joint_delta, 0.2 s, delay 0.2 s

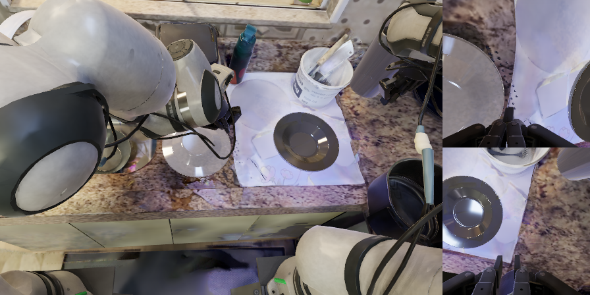R joints -21 -15 -6 -137 -8 125 -37, 413 -532 285, 2 -10 -99, 24 -96 10, 19. L joints -43 23 0 -124 -49 158 -3, 440 -134 92, 3 -41 -91, 6 -91 41, 1. Camera -16 0 844, 46 -13 -88, -7 -99 11

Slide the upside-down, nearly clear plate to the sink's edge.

R500500500500500500500499 L499493501491500499497499
